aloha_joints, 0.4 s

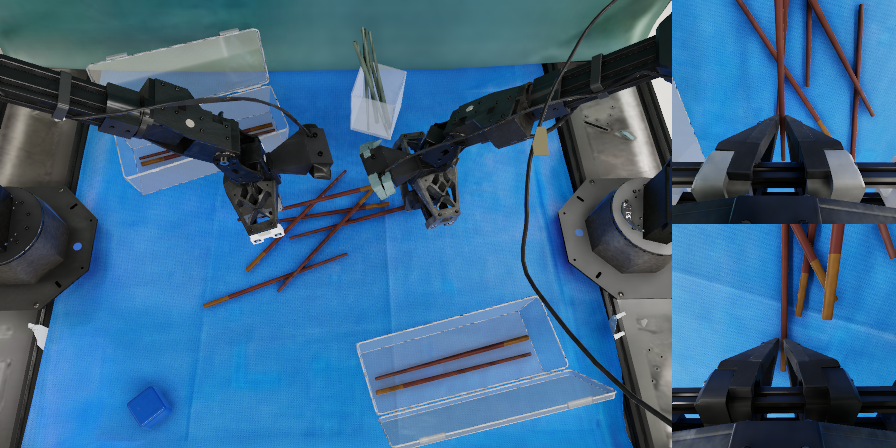R joints -16 9 40 13 29 -43, 74 -132 19, -5 22 -97, 96 28 2, 0. L joints 6 9 29 2 42 -8, 47 94 58, 4 -15 -99, -97 -23 -1, 4. Camera -316 4 798, 42 -2 -91, -2 -100 1
[0.111, 0.166, 0.504, 0.029, 0.740, -0.137, 0.07, -0.276, 0.164, 0.703, 0.221, 0.514, -0.743, 0.00]

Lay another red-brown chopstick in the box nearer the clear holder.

[0.111, 0.151, 0.498, 0.029, 0.742, -0.138, 0.00, -0.289, 0.172, 0.708, 0.219, 0.515, -0.737, 0.00]
